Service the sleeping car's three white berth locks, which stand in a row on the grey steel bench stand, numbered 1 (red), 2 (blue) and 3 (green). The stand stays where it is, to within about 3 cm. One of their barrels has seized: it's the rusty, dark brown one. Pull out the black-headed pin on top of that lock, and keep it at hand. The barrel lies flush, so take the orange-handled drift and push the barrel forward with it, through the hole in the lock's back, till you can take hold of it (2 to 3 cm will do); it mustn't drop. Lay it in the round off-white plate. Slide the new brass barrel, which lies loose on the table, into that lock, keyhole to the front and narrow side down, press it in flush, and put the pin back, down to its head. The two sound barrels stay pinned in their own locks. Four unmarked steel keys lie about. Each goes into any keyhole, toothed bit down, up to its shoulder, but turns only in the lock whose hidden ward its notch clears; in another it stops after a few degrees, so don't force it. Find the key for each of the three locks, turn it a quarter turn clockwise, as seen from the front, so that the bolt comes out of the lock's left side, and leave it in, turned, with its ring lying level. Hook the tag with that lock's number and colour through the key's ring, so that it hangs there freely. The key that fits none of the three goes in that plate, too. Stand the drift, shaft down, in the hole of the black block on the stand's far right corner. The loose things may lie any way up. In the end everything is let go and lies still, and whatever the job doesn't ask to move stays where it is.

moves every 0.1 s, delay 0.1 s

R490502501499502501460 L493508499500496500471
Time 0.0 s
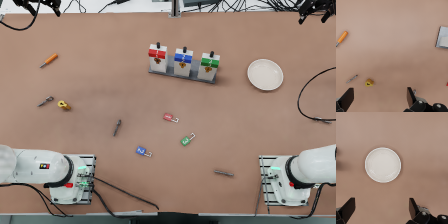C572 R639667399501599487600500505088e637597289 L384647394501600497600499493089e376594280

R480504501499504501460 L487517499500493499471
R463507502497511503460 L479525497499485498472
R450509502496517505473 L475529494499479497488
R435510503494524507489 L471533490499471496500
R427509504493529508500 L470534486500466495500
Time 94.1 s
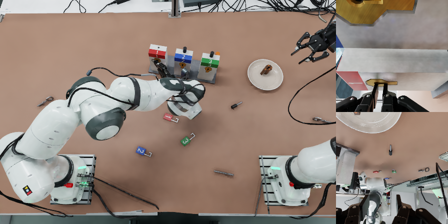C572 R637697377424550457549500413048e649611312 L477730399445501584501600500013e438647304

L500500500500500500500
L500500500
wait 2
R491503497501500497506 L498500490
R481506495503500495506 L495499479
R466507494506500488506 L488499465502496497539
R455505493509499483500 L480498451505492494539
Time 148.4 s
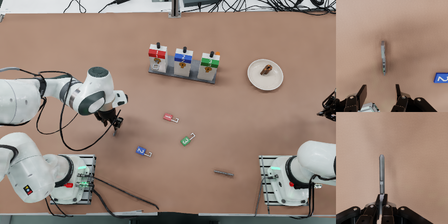C572 R685743329492600499485498401007e644593262 L423740311490595470593499464052e375592268

R425458522501476497493
R419466521501477497493
R416474519501478498493
R415479518501479499493
R412483518501480500493
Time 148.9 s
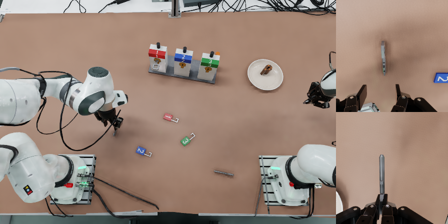C572 R658727338495600497517498402007e635594245 L423740311490595470593499464052e375592268

R411485518501481500493
R409487518501482500493
R409488518500482501493
R408491517500482501493
R407496516499482501493
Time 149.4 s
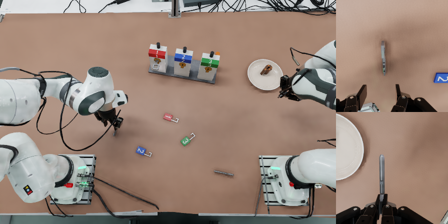C572 R625721344498600499544500410007e635595242 L423740311490595470593499464052e375592268

R405502515498482501493
R404507515497482501493
R402511514496482501493
R400514514496481502493
R399518512497480502493
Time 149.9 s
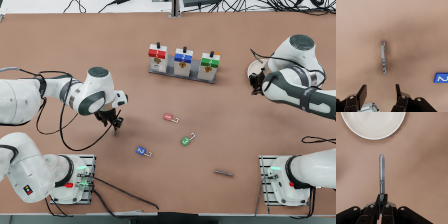C572 R592718347500600500567499426007e633593251 L423740311490595470593499464052e375592268

R400520512497479502493
R404524511498477501493
R408526512499476500493
R417528513499475500493
R424529513499474501493
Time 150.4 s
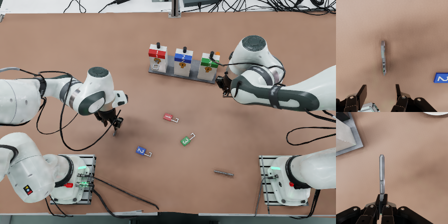C572 R559721348501600499587499450007e626594270 L423740311490595470593499464052e375592268

R438529518499476501493
R449528522499476501493
R467524530498483502493
R481519536498489502493
R491515535498494502493
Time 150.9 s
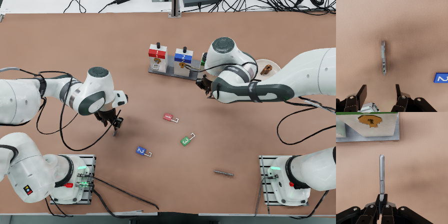C572 R542727354502600500597498475007e619599287 L423740311490595470593499464052e375592268

R497512532499496501493
R498511522498497501493
R497510513
R496510507
R496510504
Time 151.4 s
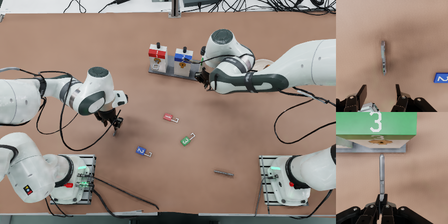C572 R541728362501600500597499478007e617601293 L423740311490595470593499464052e375592268

R497510504
R497511503
R497510504
R497508503
R497504503
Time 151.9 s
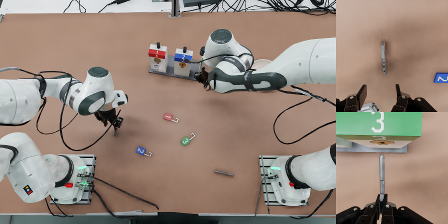C572 R541730362501600499598499479007e617602294 L423740311490595470593499464052e375592268

R498501501
R499498500
R500497499
R501497498
R502498499
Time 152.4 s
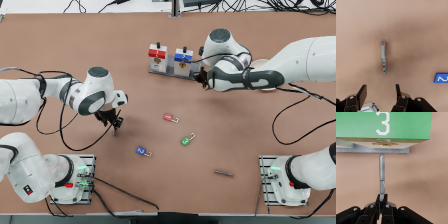C572 R540731363501600498598499479007e616603296 L423740311490595470593499464052e375592268

R502498499
R503498499
R502498499
R502498499
R502498499
R502499499
R503500498
R503501498
R503501498
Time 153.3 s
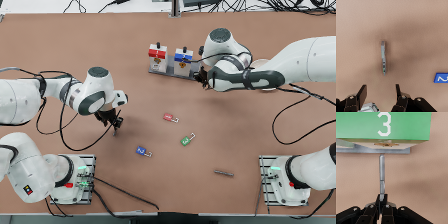C572 R540731363500600498598499480007e617603296 L423740311490595470593499464052e375592268

R502501499
hold
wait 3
R501499502501501500493
R502497504
R502497505
